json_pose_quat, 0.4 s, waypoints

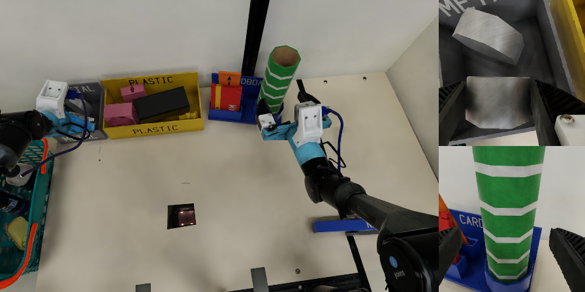R 472 -259 152, 98 9 -17, 9 -100 0, 90. L 530 307 60, 54 3 -84, -21 -96 -17, 59. Camera 114 -36 706, 41 -7 -91, -13 -99 2
{"right": {"position": [0.472, -0.259, 0.152], "rotation": [0.030, -0.763, -0.035, -0.645], "gripper": 0.090}, "left": {"position": [0.530, 0.307, 0.060], "rotation": [0.051, -0.952, 0.126, -0.274], "gripper": 0.059}}

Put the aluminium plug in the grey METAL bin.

{"right": {"gripper": 0.092}, "left": {"position": [0.534, 0.310, 0.067], "rotation": [0.057, -0.948, 0.124, -0.286], "gripper": 0.018}}
